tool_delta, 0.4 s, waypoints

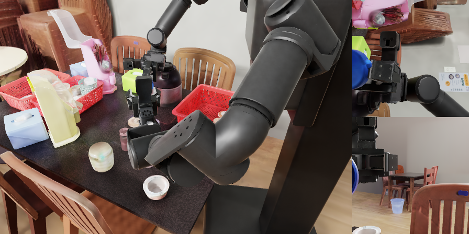R -115 452 865, -9 10 -99, -3 99 10, 60. L -118 437 782, -17 0 98, 98 1 17, 77. Camera 700, 0 57 82, 100 0 0

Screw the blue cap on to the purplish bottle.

R510492505507500503488 L500500500500500500501
